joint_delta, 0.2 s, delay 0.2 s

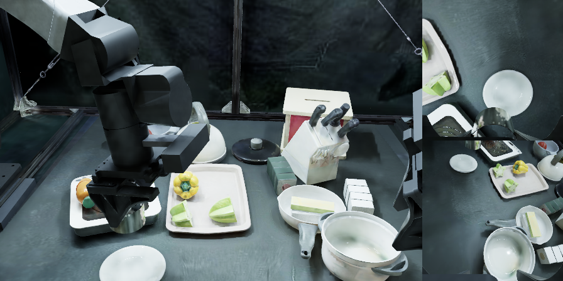R joints 55 90 63 -53 48 60, -167 -223 131, 34 67 -66, 94 -27 21, 65. L joints -22 104 78 -55 -1 -4, -113 163 94, -4 -16 -99, -96 28 0, 51. Camera -599 -5 474, 88 6 -47, 7 -100 0

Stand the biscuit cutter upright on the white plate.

R532604504488536673502 L457568518557504534460
